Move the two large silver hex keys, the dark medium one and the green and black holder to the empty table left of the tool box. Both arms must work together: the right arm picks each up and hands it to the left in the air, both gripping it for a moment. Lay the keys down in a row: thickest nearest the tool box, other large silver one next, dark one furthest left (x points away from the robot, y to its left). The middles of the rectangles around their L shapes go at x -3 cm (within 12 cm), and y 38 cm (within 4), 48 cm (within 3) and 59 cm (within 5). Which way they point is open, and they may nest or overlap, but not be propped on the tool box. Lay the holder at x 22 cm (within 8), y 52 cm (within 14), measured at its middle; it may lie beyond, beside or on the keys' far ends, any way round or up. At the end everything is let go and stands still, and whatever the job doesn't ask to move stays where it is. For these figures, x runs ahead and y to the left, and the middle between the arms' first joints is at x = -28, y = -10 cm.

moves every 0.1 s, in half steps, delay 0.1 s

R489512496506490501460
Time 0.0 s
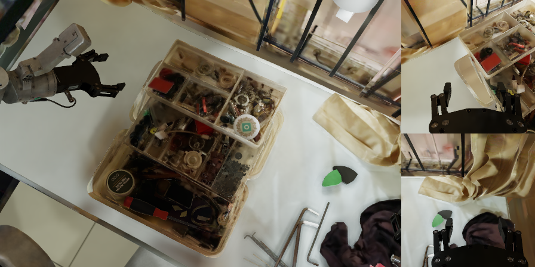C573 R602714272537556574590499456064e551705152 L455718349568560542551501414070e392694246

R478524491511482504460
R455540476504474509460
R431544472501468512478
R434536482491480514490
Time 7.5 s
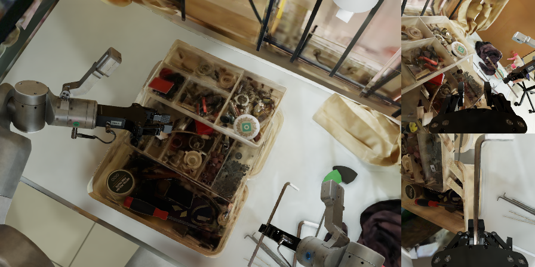C573 R530741272450578538572562468007e593678176 L487718318597525496514433428030e398699246

R429428548532498546494 L529496446456506478500
R427440552529496546494 L526494451456504478500
R429444556528498547494 L523490458455504476500
R428446557529496546494 L518490467453502478500e498498494
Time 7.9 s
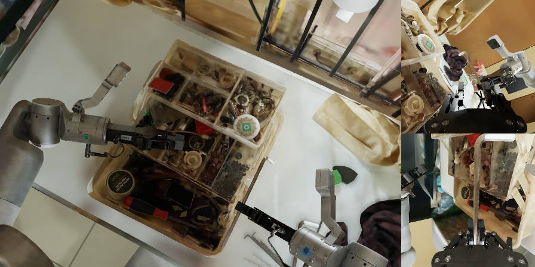C573 R515726283428546552546588486007e588684175 L492716307599506487499412453030e399699244

R430448557530494543494 L514490472452500479500e492496493
R440456547526492535494 L504504475459500486500
R449462538522492529494e456538538 L502504483466498488500
R464474525514494519494e465528526 L501502492476498491500
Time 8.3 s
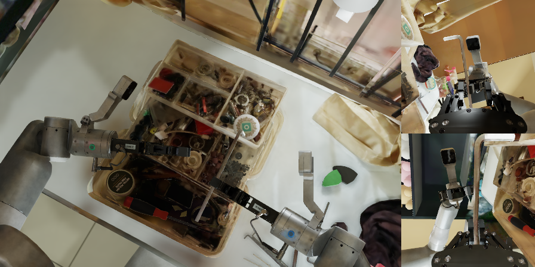C573 R503717292417516553522597506007e582691182 L494714303599489488487403482030e400700242

R475478516511498514494 L501502494484498495500e482488506
R489488508508498507494 L500502497492500499500e476484511
R495494504 L498510494
R498496501
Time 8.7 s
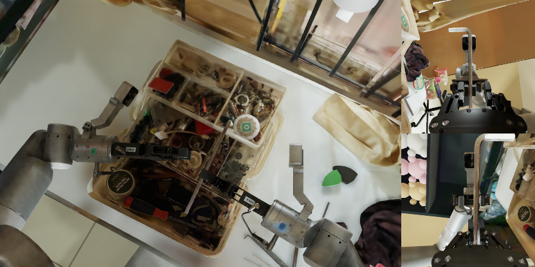C573 R500715294415508553516598511007e578694185 L494714303598486490485402488030e399699242

R498496501
R498496501
R498496501
R498496501
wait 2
L523498498
L544496495502498499500
L554488495
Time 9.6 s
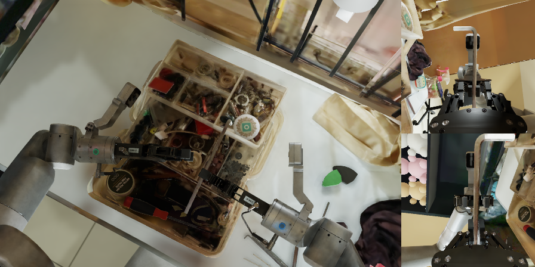C573 R499715294415508552516598512007e578694185 L498715302599487490486402488030e400700242

L552488496e506504515
L540488497e489494526
L526496495
L517496500
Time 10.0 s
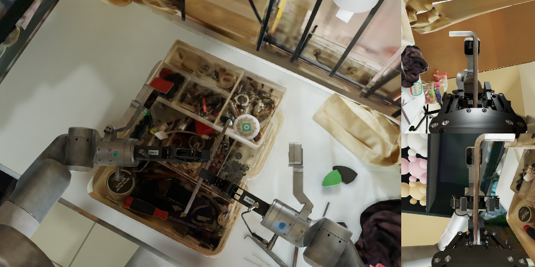C573 R499715294415507552516598512007e578694185 L506714301599486491485402488030e402701243

L513492500
L506494501499500498470e485490516
L503494500499500498470e482488516
L499502498501500502482
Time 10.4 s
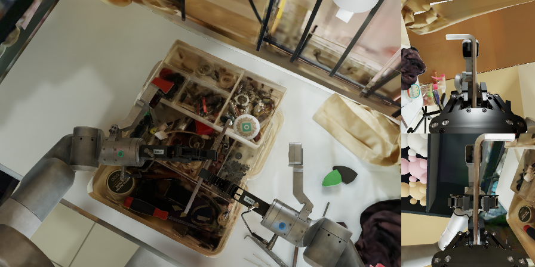C573 R499715294415507552516598512007e578694185 L508713302598485491484402488007e401701245

L499502498500500500494
L502502499500500500494
L502500499500500500494
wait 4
R503500500500502500518
R503500500500502500518
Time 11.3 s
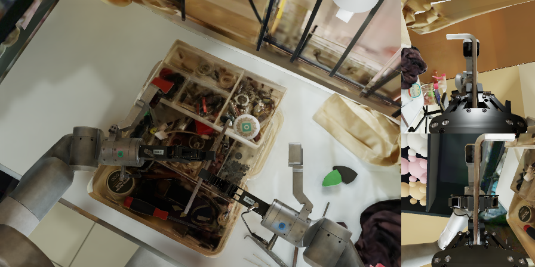C573 R500714294415507553516598512014e578694185 L508713301599486491485402488007e399699246

R520506493496500495514 L474508509502498503494
R536516485492500493500 L449514518508496507494e455464516
R562530483487502482500 L415534536516490521494e432446513
R578546481482502473500 L394548545520486533494
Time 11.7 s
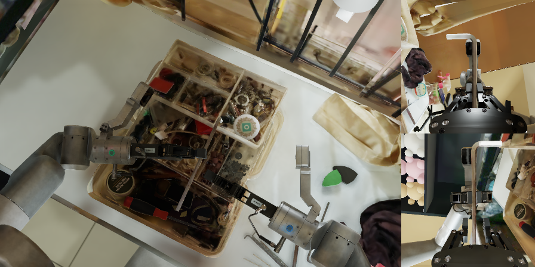C573 R506718292416515552522597506023e581691183 L499717305600493493492402482007e393694246

R584552485480502467500 L384544555525484536494
R579554488478502464500 L383540558527484540494
R576550491481500464494 L382528559530486543494
R574550489481500464494 L382520559531488544494
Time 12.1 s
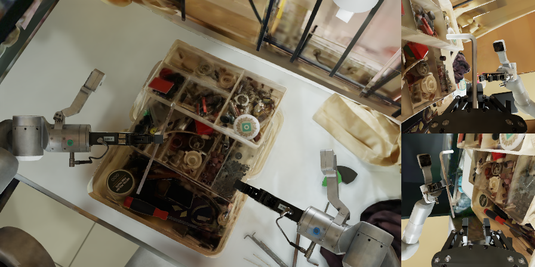C573 R522729289424543548545589493022e587686181 L475726317597522506523409464007e382683245

R573554490478502464500 L381506562532490543494
R571554492480502463500 L382498559532492543494
R570552493481502464500 L386486561532496543494
R571552492481502464500 L391476562532498543494
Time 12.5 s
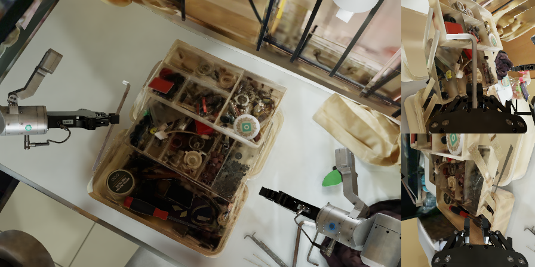C573 R537740287439568541566572479018e590681184 L451727329585548520551432448007e376672243

R571550492481504464500 L399480566531498544494e486468501
R570548490481504464500 L402492566529498546494e490474507
R568550491481504464500 L426540558514494539494
R566554491481504464500 L444588549502490536494
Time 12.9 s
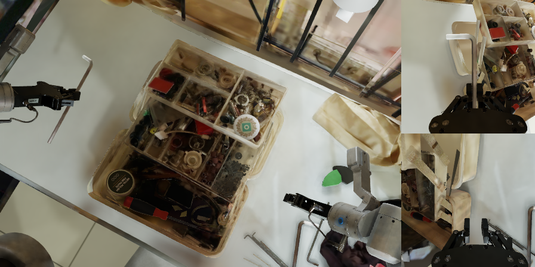C573 R552751285461587531582548468018e591678189 L431729342565569532570462439007e373667246

R564554492481504464500 L460612537495492534494
R563554490481504464500e496490541 L468614534494494532494
R564550492482504463500e493490540 L471616532495496534494
R571548492481504462500 L471616534496498535494
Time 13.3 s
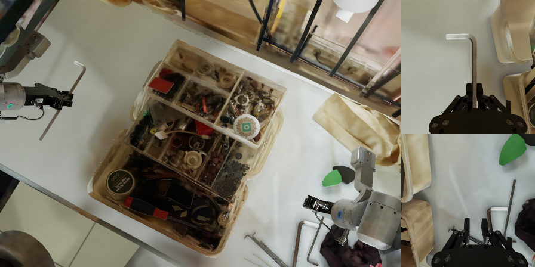C573 R566762283486597519590520461018e590677196 L422754348543584532581480445007e375669256

R559548496487502470500 L475594534497500532494
R545550496492502479500 L480574533500502530494
R528542494493502488500 L486548528501502522494e526530531
R516532495496500491500 L491532522502502513494e522526519
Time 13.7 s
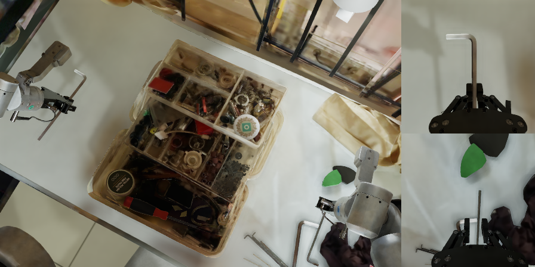C573 R576770283503599512591502459018e587678201 L415772353522593530583498445007e380673265

R508518497 L501512514
R502508496 L502502506
R500504497 L501498504
R500504497 L501498504
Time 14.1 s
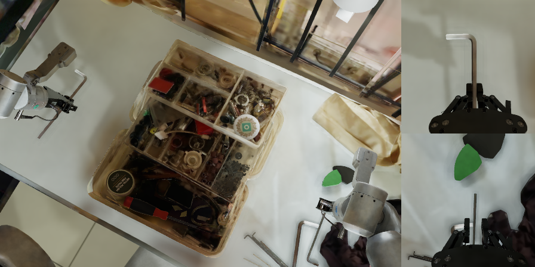C573 R577772283505599512591500459018e586679203 L415774354521593531583500444007e382675267

R500502497 L501496504
L501496504
L501498504
L502498503
L501498502
hold
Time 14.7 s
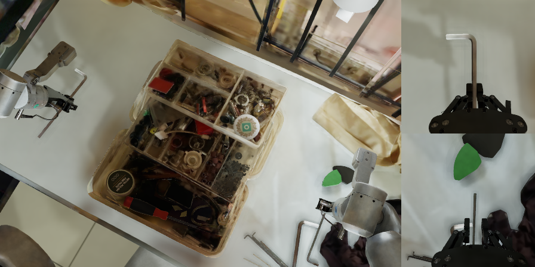C573 R577773282506599512591500459018e586679203 L416774355521593532583500444007e382675267

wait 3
R500504500498502501500 L500504500
R500508500497502502500 L500508500
R500510500 L499512498
R498508501497500502500 L500514497
R498510501494500502500 L500514497
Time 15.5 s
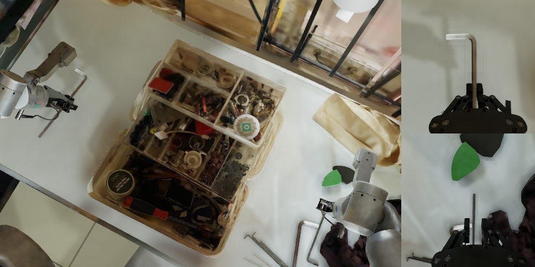C573 R577774282505599509591500458018e585679204 L415775355521593532583500444007e382676267

R498508504 L502512499
R499508506497500502500 L502512499
R501508502 L502512499
R501504502 L500510497
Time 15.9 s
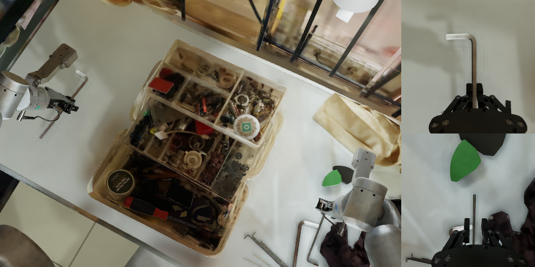C573 R577776282503600507591500458018e584679206 L415777355521593532583500444007e383677268

R501504502e501490512 L500508497
R500508503e500490513 L500510497
R504508505 L502512499
R501508504 L502512499
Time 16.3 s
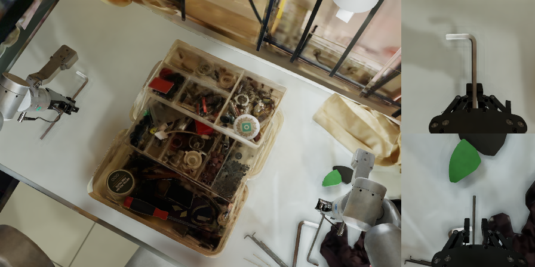C573 R577778282503600506591500458018e584678207 L415779355521593532583500444007e383678268

R500508503 L502510499
R500510503 L500510497
R498510501 L502510499
R498510501 L502510499
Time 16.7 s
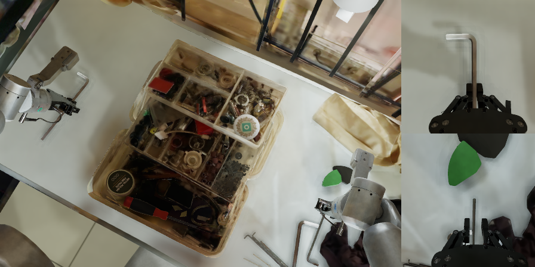C573 R577780283503600507591500458018e583679208 L415780355521593532583500444007e384678268

R498510501 L502508499
R500512503 L500506497
R500512503 L500506497
R498510501 L500506497
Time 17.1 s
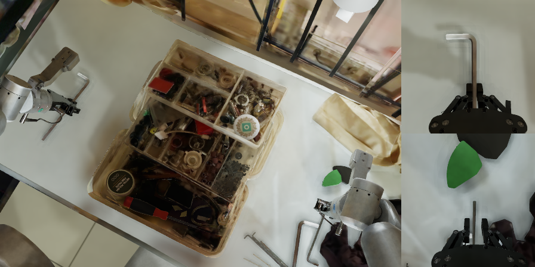C573 R577782283503600507591500458018e582679209 L415781355521592532583500445007e385679268

R498510501 L500506497
R500510503 L502506499
R500510503 L502506499
R500510500 L502504499
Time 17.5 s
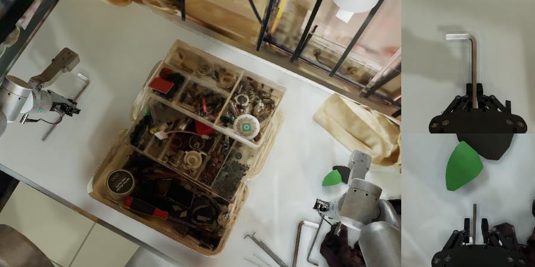C573 R577784283503600507591500458018e581680210 L415782355521592532583500445007e385679268

R500506500 L500502497
R498508501e498494511 L500502497
R498510504e495494514 L500502497
R502504503
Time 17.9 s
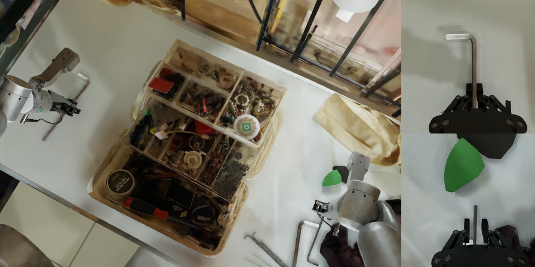C573 R577786283503600506591500458018e581680211 L415782355521593532583500445007e385679268

R500500500 L500500500
R500500500
hold
hold
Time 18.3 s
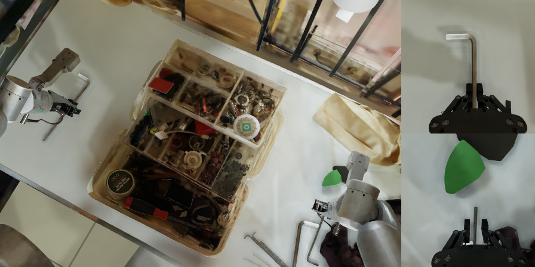C573 R577786283503600507591500458018e580679211 L416782355521593532583500444007e385679268

R500504500 L500496500500500500517
R500506500 L500494500500500500517
R500506500500500500483 L498486501500500500513
R499506498500500500483 L497478502
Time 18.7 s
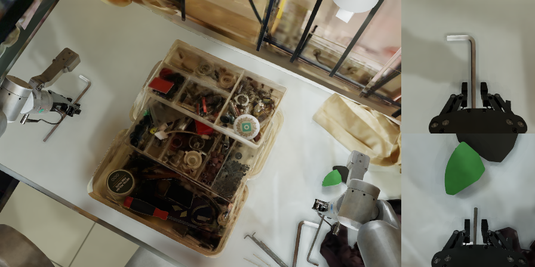C573 R577786283503600507591500458008e580679211 L416781354521593531583500444022e384678268

R497504500500500500492 L494464499
L495456496
L492460496
L492472496
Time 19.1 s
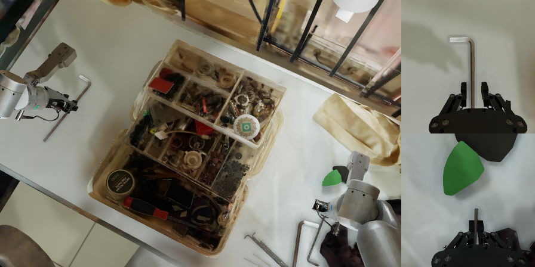C573 R577786283503600507591500458005e580679211 L415773354522592531583500444022e381674266

L494476495504500499500
L495478496506500498500
L495484494505498496500
L496488495505498496500
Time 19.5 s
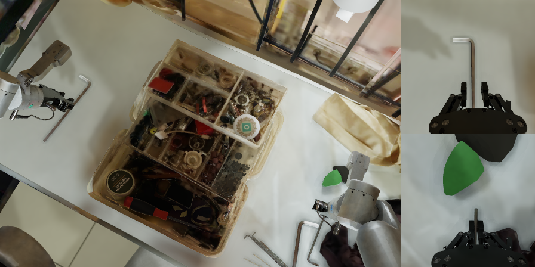C573 R577786283503600507591500458005e580679212 L415768353523591535583500444022e379672264

L496490498
L496490498503500498500
L499488498505500496500
L498490497
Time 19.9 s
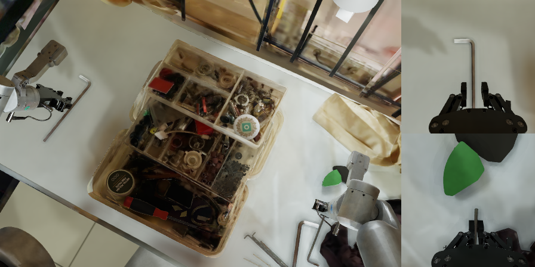C573 R577786283503600507591500458005e580679212 L414767353525589537583500444022e378672261

L498492497503500498500
L499496498
hold
hold
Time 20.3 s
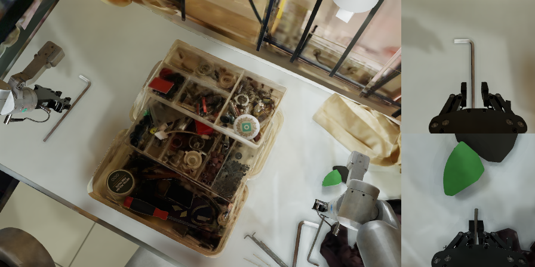C573 R577786283503600507591500458005e580679211 L414766353526589538583500444022e377671259

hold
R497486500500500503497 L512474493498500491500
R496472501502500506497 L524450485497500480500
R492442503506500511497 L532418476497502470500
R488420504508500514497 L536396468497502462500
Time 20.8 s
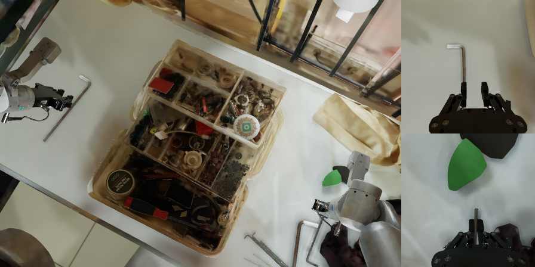C573 R575781283499600508591504458005e584678208 L420755350539585537582487444022e375669255

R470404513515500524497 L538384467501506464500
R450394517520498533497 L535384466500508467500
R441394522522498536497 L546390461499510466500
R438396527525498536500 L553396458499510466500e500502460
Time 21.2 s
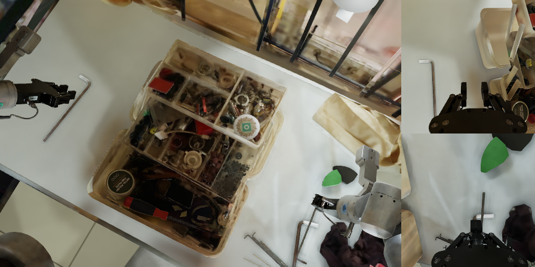C573 R563759286474594522586533461000e592673199 L431728342565569532569463438022e373667246

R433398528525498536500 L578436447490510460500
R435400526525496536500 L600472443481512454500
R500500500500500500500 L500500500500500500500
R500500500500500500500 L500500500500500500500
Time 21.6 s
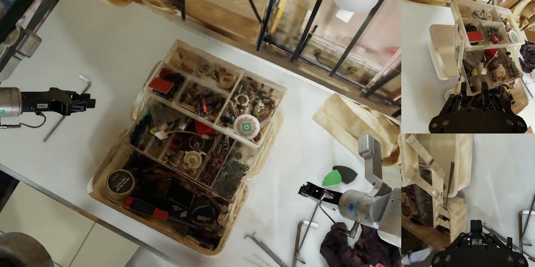C573 R557748289461587530581548465000e594671194 L440723336576559526560450438022e374668243

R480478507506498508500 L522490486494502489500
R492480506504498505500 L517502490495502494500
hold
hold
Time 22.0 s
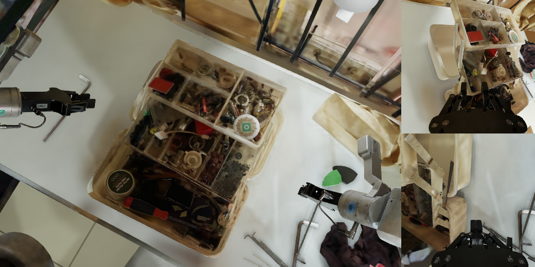C573 R554746290458585531579551467000e594671194 L443722334579556524557446438022e374668243

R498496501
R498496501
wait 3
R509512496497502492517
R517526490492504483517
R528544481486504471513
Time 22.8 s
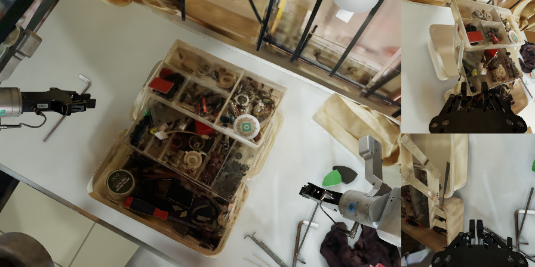C573 R556748289464588530582545465014e594671195 L443722334579556524557446438022e374668243

R536554475481504462500
R540560473480504460500
R538562471481504462500
R533564478486504468500
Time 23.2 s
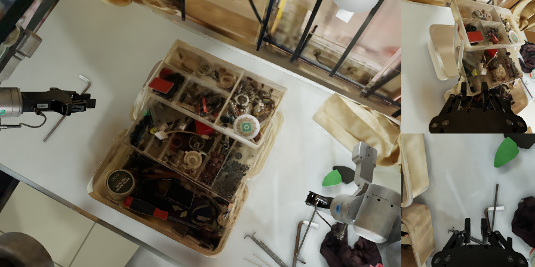C573 R566760284492598517589515457016e592673199 L443722334579556524557446438022e374668243

R525566484489502476500e470532520
R516554488491502484500e474530515
R504540492494502492500
R503520498
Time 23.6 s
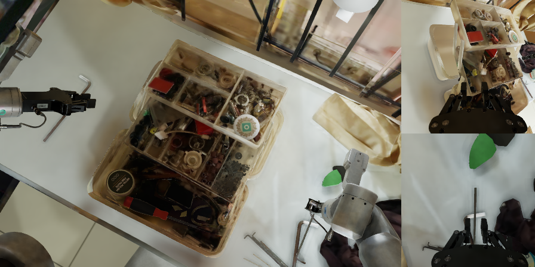C573 R569770282505599512590501456016e588676203 L443722334579556524557446438022e374668243

R502510496
R500504497
R500504497
R500502497
hold
R503522500494500502500
R501544502488500507500
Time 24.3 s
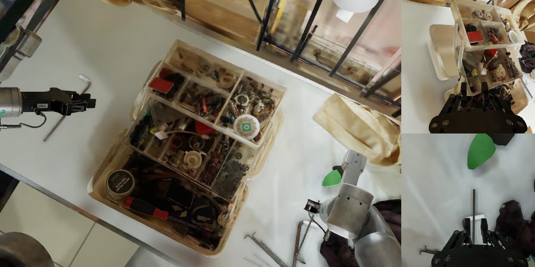C573 R570774281504600508590500456016e585678205 L443722334579556524557446438022e374668243

R501550504491500504500
R501548504
R500538500
R499530498
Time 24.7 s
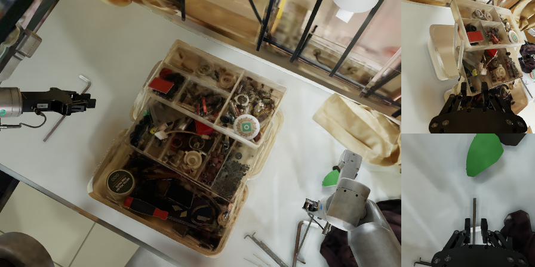C573 R570782282503600506590500456016e581680209 L443722334579556524557446438022e374668243

R500520500
R500514500
R501508502500500500493
R500508500500500500493
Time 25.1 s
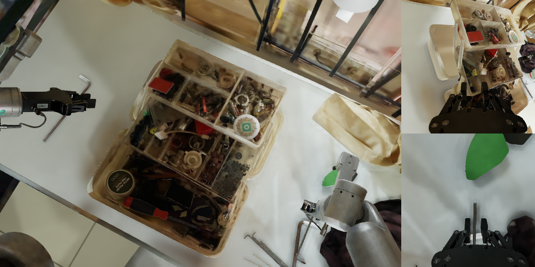C573 R570785282503600506590500456014e580681210 L443722334579556524557446438022e374668243

R500506500
R500504500
R500502500500500500491
R500504500500500500491
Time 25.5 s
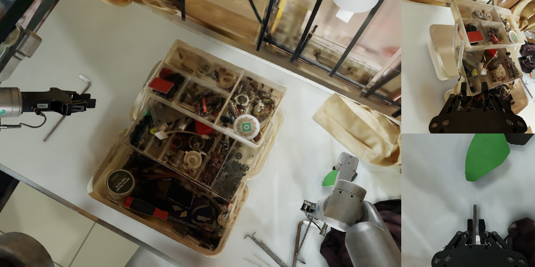C573 R570786282503600506590500456004e579681210 L443722334579556524557446438022e374668243

hold
hold
hold
hold
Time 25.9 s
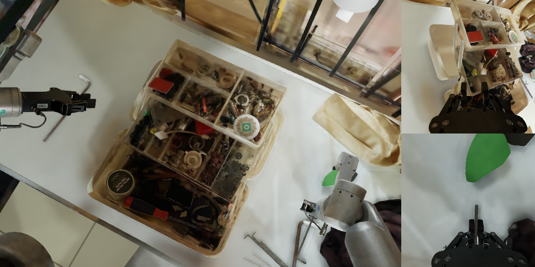C573 R570786282503600506590500456004e580681210 L443722334579556524557446438022e374669243

R497486500501500502497 L514502492496502495500
R497468500504500505497 L529502486494504489500
R491436504507500512497 L551504474488506481500
R486412505509500516497 L566504468484508475500
R465394516518500527497 L571502464482508473500
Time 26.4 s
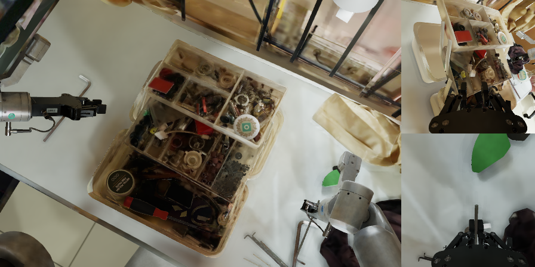C573 R567775282495599509589509456004e585678205 L453723329587547516547434441022e375671245

R445384524524498539497 L571498464484508475500
R438382527528498541497e530490443 L568494464482508473500
R434384529528498541497e519500448 L565492464482508473500
R424390529529496546497 L564492465481508474500
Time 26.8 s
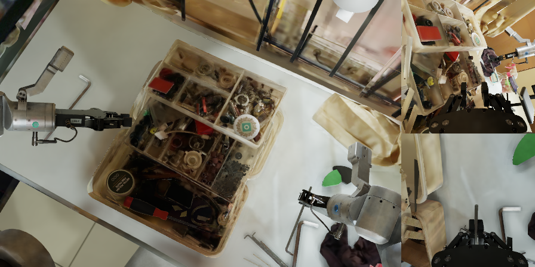C573 R553751288466590527582543462004e591675195 L467722321595531506529419449022e378676248

R426392531531494544497 L562490463478508474500
R423406538528496544497 L558488464479506476500e527540500
R418420547528498547497 L556486465479506476500e529542498
R412432553528498547497 L556482468478506474500
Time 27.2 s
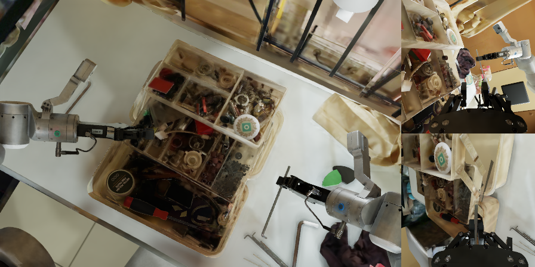C573 R534729298435562545560578480004e590679192 L480719313599511496509407464022e383684249

R414440555528498547497 L553482468478506474500
R412442559529498548497 L550482467478506477500
R413444560529496548497 L546484468478506477500
R424450549524496539497 L538486474480506480500
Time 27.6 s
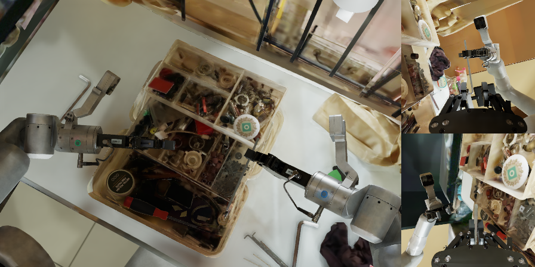C573 R516717309419526552530595500004e582686198 L490716306599494491492402479022e388689249

R439458538521496532497 L532490479482504486500
R458468527517496522497 L520492487487502490500
R470480517511498514497 L513496490491502492500e500498510
R486490508505500506497 L506496495e494492512
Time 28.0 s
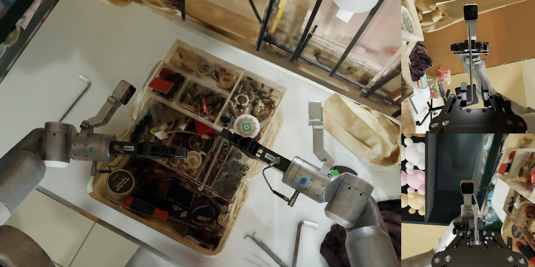C573 R508711314415508552516598511004e577689203 L493714303598485490484402488022e390692249

R496498501
hold
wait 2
L522500496
L541498492
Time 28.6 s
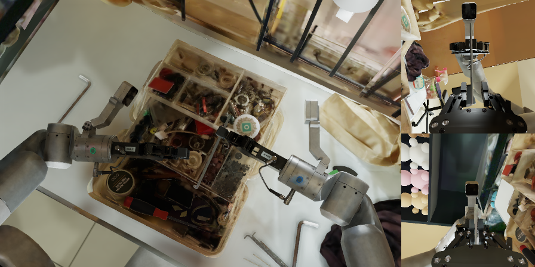C573 R508711314415508552516598511004e576689204 L495715303599486490485402488022e391692250

L550492490
L550490490
L540492493e510508507
L526494495e503502510
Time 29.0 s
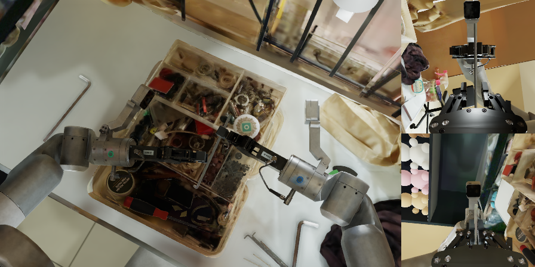C573 R508711314415508552516598511004e576689204 L505714301598485490484402489022e394695249

L515498496
L509496498
L504498499498500501478
L503500500498500501478
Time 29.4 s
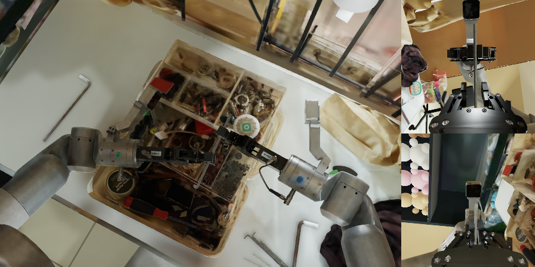C573 R508711314415508552516598511004e576689204 L507713301598486490485402489008e395696250

L502500499500500500489
L500500500
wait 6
R500500500500500500518
R502500499500500500518
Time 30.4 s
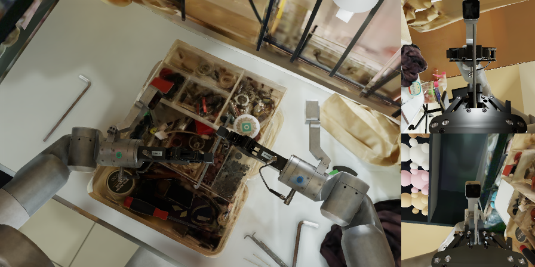C573 R508711314415508552516598511007e576689203 L507713301599486490485402489004e394695250

R523504490499502496514 L476508508502498503497
R541508482498506491500 L452516519508496507497
R562522476493518478500 L419532538517490520497
R572532473489526468500 L398542551524486529497
